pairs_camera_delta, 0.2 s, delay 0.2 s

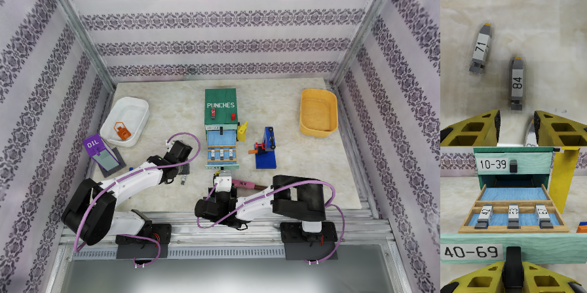R 8 103 928, -1 -77 64, 100 -3 -1, 12. L -167 73 994, 0 -2 100, 100 -5 0, 28. Camera 957, -2 -49 -87

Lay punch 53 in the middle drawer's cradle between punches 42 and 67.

R: position x=+0 y=+0 z=+0 rotation rx=+0.1 ry=+0.0 rz=+0.0 grip=-12 | L: position x=+1 y=+0 z=+8 rotation rx=+0.4 ry=+0.3 rz=+0.6 grip=+1
